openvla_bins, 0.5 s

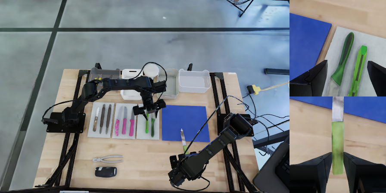R 225 317 897, 17 17 97, 97 -22 -13, 21. L 38 120 970, 20 87 44, -96 25 -7, 49. Camera 1024, 0 -43 -90

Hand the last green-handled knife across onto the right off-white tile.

86 96 139 135 112 95 0 138 140 110 128 111 104 159
